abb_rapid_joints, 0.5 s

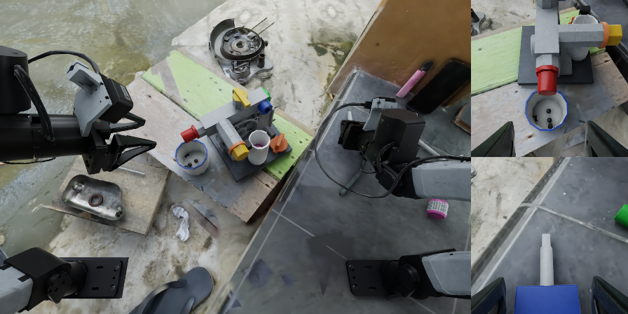R joints 8 94 24 35 13 9, 372 -331 171, 82 -10 -56, -12 -99 0, 61. L joints -23 60 53 -38 27 25, 241 161 357, 39 -67 -63, -86 -50 0, 50. Camera 54 0 692, 39 0 -92, 0 -100 0
T_ROB_R: MoveAbsJ [8.4,93.5,23.5,34.5,12.5,8.9], vmax, fine, tool0;
T_ROB_R: g_MoveTo 61.3;
T_ROB_L: MoveAbsJ [-23.4,60.4,53.2,-38.2,27.3,24.8], vmax, fine, tool0;
T_ROB_L: g_MoveTo 49.9;

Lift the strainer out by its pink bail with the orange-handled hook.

T_ROB_R: MoveAbsJ [1.9,72.1,19.1,5.8,4.5,24.3], vmax, fine, tool0;
T_ROB_R: g_MoveTo 61.8;
T_ROB_L: g_MoveTo 50.2;
